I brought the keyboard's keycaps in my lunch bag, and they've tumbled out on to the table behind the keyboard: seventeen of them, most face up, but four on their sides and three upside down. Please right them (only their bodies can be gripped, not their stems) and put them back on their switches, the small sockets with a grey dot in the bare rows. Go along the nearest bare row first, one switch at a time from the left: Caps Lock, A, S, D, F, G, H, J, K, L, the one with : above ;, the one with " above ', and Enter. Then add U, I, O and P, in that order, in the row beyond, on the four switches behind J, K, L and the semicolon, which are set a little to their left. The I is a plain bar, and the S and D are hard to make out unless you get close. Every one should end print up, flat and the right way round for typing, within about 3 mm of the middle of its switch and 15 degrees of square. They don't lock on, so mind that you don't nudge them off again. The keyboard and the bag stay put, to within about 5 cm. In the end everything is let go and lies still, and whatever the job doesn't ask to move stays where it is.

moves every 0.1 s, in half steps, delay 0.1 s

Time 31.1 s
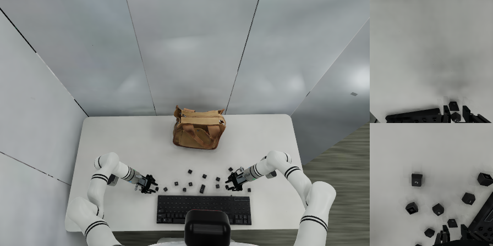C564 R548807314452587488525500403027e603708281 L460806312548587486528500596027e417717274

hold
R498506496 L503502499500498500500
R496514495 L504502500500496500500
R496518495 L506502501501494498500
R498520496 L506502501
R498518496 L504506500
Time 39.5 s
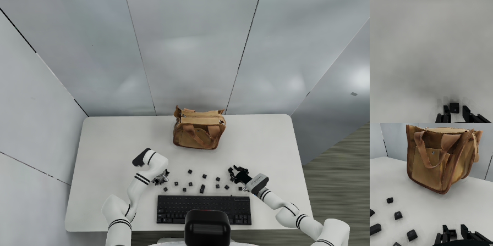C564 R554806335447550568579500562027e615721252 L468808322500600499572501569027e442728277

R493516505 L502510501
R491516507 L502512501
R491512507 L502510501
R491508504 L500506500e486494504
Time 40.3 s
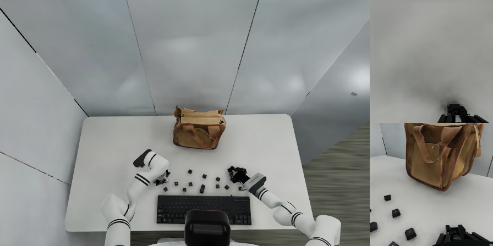C564 R553810337447550568579501562016e611724255 L469811322500600500572500569015e440727277

R498500499500500500494 L496500502500498500492
R502502497501500498494 L497500501500498500492
hold
hold
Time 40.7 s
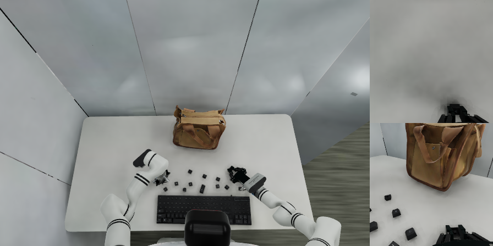C564 R553810337446550568579500562016e611724254 L469811322500600500572500569015e440727277

hold
hold
hold
hold
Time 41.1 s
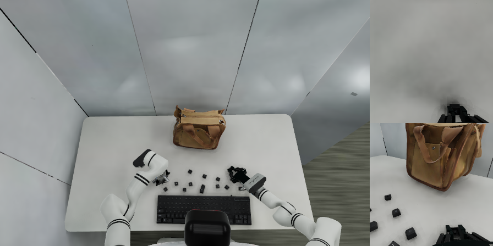C564 R553810336447550568579500562016e611724253 L469811322500600500572500569015e440727277

hold
R500494500497502501490 L500488496500510500490
R502488501 L502476489500520500490
R513484498479510504490 L504462470499554502490
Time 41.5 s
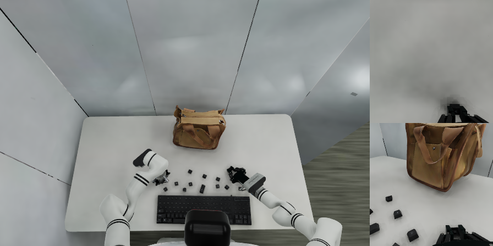C564 R552809336446550568579501561016e612723253 L469809322500600500575499566015e439727277

R520482493461518507490 L504454454499582502490
R528488491445530507490 L505472445500594500490
R535500488433540507490 L501492443499596502490
R532502481430546505490 L503502439499598502490e457480498
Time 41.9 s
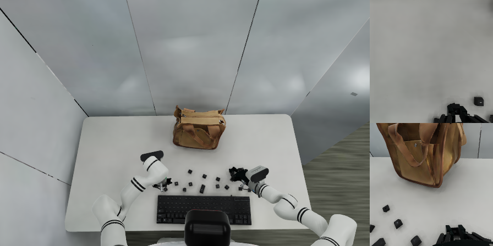C564 R555807334453567557587525542016e618715256 L470802313500600501599500511015e433726276

R531500486432548502490 L506500443500600500490e459476504
R526502480436552499490e481460572 L502500445499600502490
R526500483438556496490e469462581 L505500445499598502490
R525496489442556489490 L507500444500598500490
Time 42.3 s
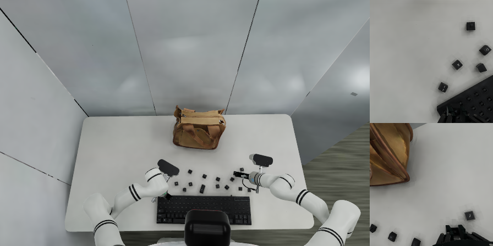C564 R561808329469589532593536488016e616708268 L471802301500600501580501440015e425722276

R520496486444560486490 L506500446500600500490
R509498484450556482490 L505504447500596500490
R512502484454556480490 L506506450500590500490
R500502488471536486490 L503506467500560500490e497480517
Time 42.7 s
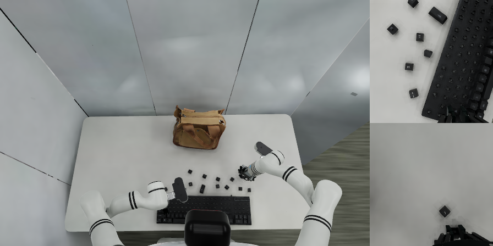C564 R568809326489599504578511438016e604704282 L473803289500600500520500402015e422718277

R491500492485518494490 L502504485500532500490e501484514
R495502497493508496490 L501500498500514500490
hold
R496498502
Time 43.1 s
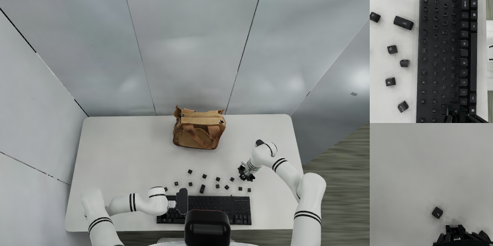C564 R567809325494600494569500427016e595704287 L473803286500600500498500400015e421716279

hold
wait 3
R503502499 L499504502
R502506497 L501508503
R499510497 L501512503
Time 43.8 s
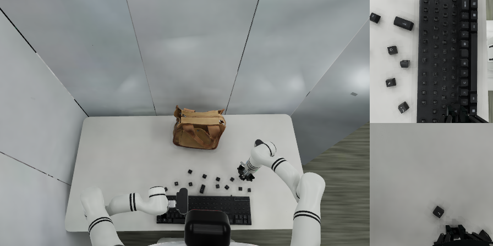C564 R567809325494600494569500428016e595704288 L473804286500600500498500400015e421716279

R499510497 L501512498
R498510496 L501510494
R499508497 L501508494
R498506499499498502514 L502506497500500500504
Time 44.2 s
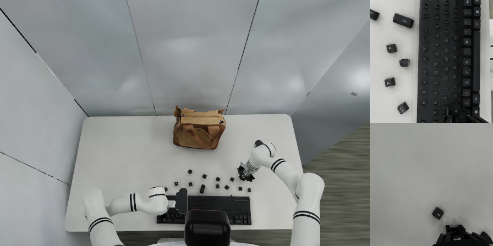C564 R567811324494600494569500427016e594705287 L473806286500600500498500400015e421716278

R498504499499498502513 L501502498
R496502500499500502510 L503502499
R494500499 L501502498500500500490
R496498500 L502500497
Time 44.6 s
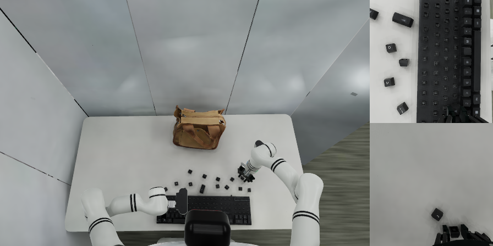C564 R568812324494600493569499428027e594706287 L473806286500600500498500400015e422717278

L502500497500500500504
hold
hold
L500500500500500500490
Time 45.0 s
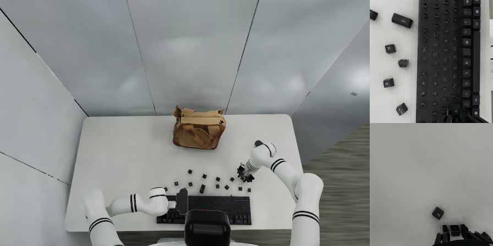C564 R567811324494600493569500428027e594706287 L473806286500600500498500400015e422717278

hold
L500500500500500500504
R500488500 L500500500500500500514
R500478500 L500500500500500500505
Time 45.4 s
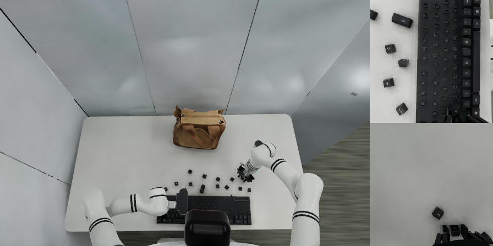C564 R567811324494600493569499428027e594705287 L473806286500600500498500400016e422717278

R490464501503512499500 L500494500
R480458502503524499500 L500488500
R455474502502552501500 L508482514503492499500
R433490503502578501500 L513478529505484499500
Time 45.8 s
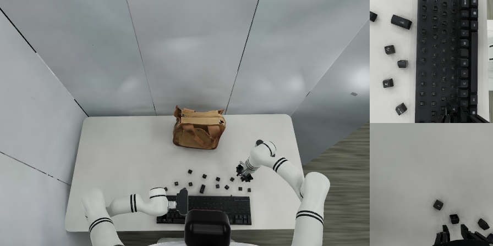C564 R563804324493600495557500418027e596702288 L474805286500600500499500400020e422717278

R412500500501586505500 L535486562511462493509
R408502499503588506500 L553494587514442487509
R410510499500584507500 L565498603516434484506
R415518499499578509500e465542493 L570498601516434481500
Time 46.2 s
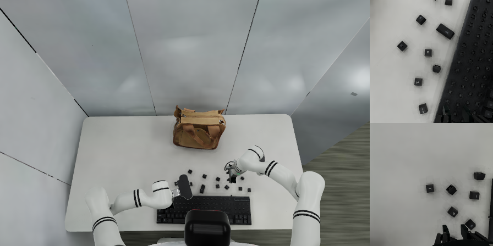C564 R547804324489599502493501400027e593704288 L481803300504600509532507406027e427719280

R442520496500552507500e474540489 L570498601515434479500
R465522489497526505500 L570498601514436476500
R489512496499512502500 L567510599512438475500
R494504499 L566520594511442474500e553512505
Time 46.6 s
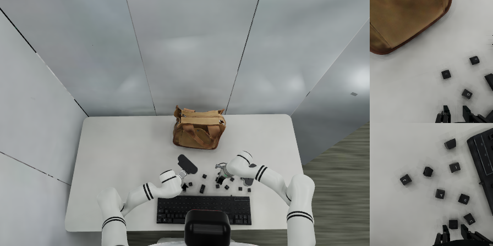C564 R537807324486599506460500408027e588710287 L494803321511597523575507434028e436723280

L545522561506462482500e537502508
L528516535504482489500
L513508514503492495500
L506502506
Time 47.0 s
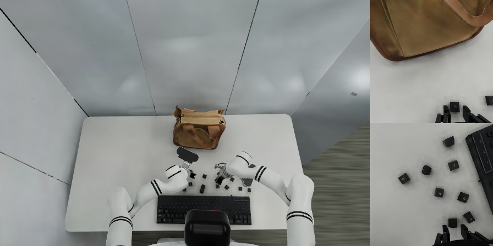C564 R536807324486599506460500408027e588710287 L501807333515594530589501454028e443725280

hold
hold
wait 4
R499504497 L502504501
R499510497 L503510502
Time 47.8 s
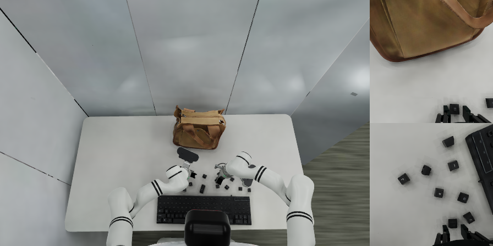C564 R536808324486599506460500408027e588710287 L502808333515594531589500455028e444726280

R499512497 L503512502
R498514499 L503514502
R498510499 L502512501e498490511
R498508499 L502508501e496486514
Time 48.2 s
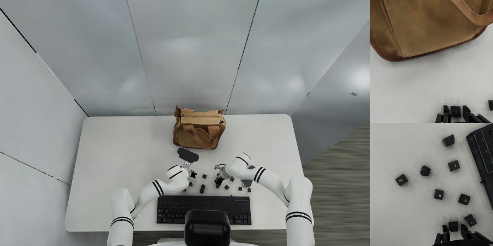C564 R536810324486599506459500409027e587711287 L502810333515594531589500455028e445726280

R500504500499500502479 L498502503500502500481
R500502500500500500479 L495502504500502500481
R500500500500500500487 L497502501500500500488
R497498501500498500492 L495500501499500502494
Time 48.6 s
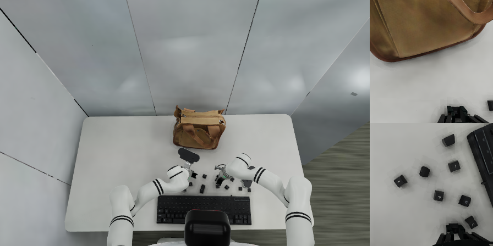C564 R536811324486599506459500409015e587712287 L503811334516594531589500454016e445724282

R497498501500498500492 L496500500499500502494
R497498501500500500492 L496500500500500500494
L497500501500500500504
hold
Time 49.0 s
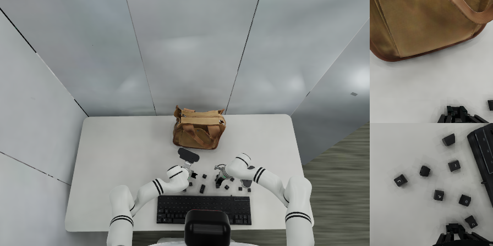C564 R536811324486599506459500409015e587712287 L503811334516594531589500454016e445724282

hold
hold
hold
R498488499 L498496499
R498476499 L498490499500498500500
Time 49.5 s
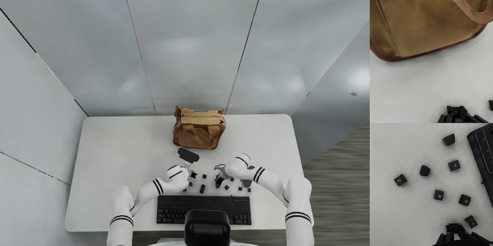C564 R536811323486599506459500409015e587711287 L502811334516594531589500454016e444724281

R476458486500494500490 L482484492494476487500
R454446471500490500490 L464482486489456475500
R424464456502484501490 L434494478481436466500
R416488446501482498490 L425500470474424457500e415518432
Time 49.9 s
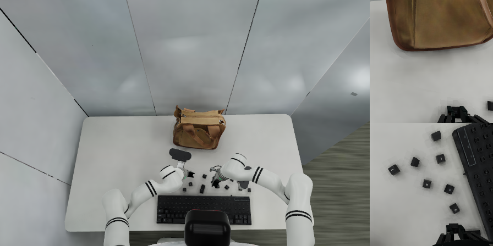C564 R529803319485599505464499407015e585709289 L498807331521593529596486475016e437726277

R403500432500480500490 L417504468468418456500e419514425
R400500433500478500490 L420502470467420457500
R400500433500478500490 L423502469464420458500
R399500434500480500490 L424502467460420458500
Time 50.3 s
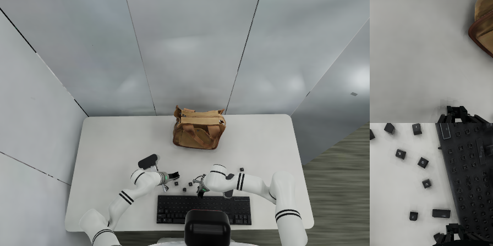C564 R510802306485599503476500403015e573710290 L483808325535590524583458536016e423729263

R402502434500480500490 L424500467456420460500
R401502431500478500490 L424502467453422461500
R405502433500480500490 L427500467451426462500
R406504436500480500490 L426500468449426461500
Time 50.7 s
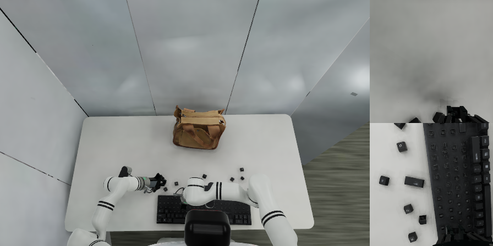C564 R490802294485599502489500401015e555711288 L468808318549585520534461586016e417730251

R434506454500486500490 L431502471448432463500
R461504468499492502490e462478494 L434506471447436467500
R487504490e484474507 L456500484464458479500
R494498503 L476500493481478489500
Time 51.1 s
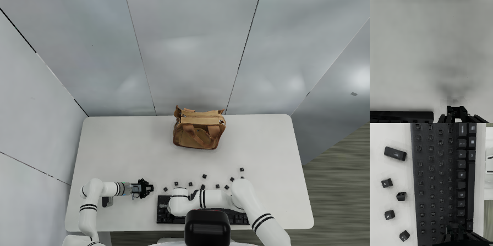C564 R479803285485599499498499400015e543709285 L454809312561578515483494598016e414728250

R500500507 L493498500494492494500
hold
hold
hold
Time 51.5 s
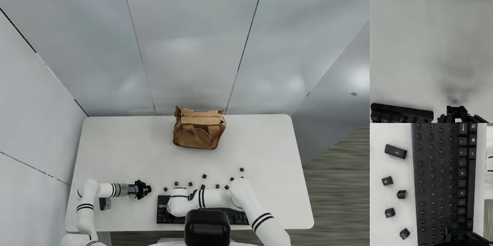C564 R478803285484599500498499400015e543707285 L453809311563577515477500597016e413727251

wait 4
R502504501 L503502502
R502508501 L507504504
R500512500 L508506502
R498512496e492488502 L509508501
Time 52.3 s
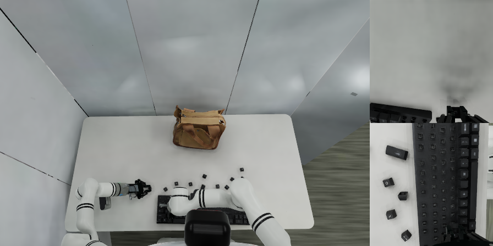C564 R479804286484599500497500400015e543707285 L453809312562577516476499597016e413727251

R497510494e491484504 L505508499
R494504499 L505508499
R497504501502498501504 L503506499500500500514
L504504498500500500512
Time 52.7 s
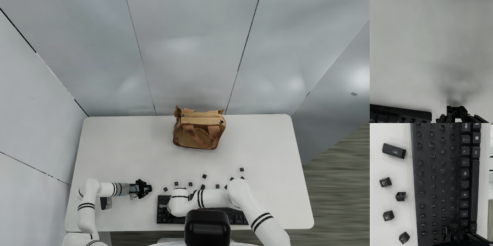C564 R478806286484599500497500400015e541706285 L453810312562577516476500597017e414728251

L503502499500500500509
L504502498
L504502498
L504502498
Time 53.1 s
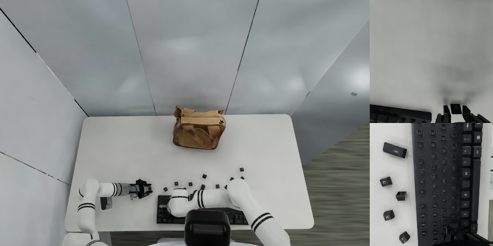C564 R478806286484599501498500400015e541706285 L454810312562576516476499597027e414728251

hold
hold
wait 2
R500500500500500500514 L500488500504508505500
R500500500500500500505 L500478500509514508500
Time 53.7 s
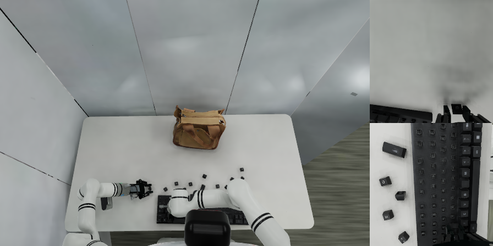C564 R478806285484599500498500400016e541706285 L454810312562577515477499597027e414728251

R500494500 L495466501524538523500
R500488500 L492462498536560537500
R515480506498514496500e503468515 L493474500540574542500
R528476512496526495500e507462520 L490496497537578545500
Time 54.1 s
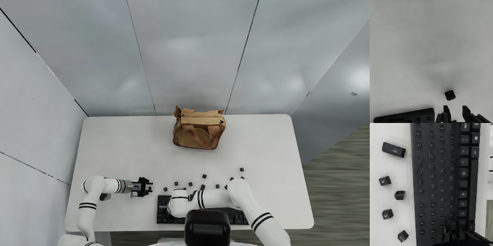C564 R479805284485599500496499400020e542705286 L455803312552585512512478597027e411725250

R561484526494556490508 L492500502530582543500
R590494532493584484508 L494498506527586541500
R611498537493596480505 L493498505522588541500
R611498537496598479500 L494498503518588541500
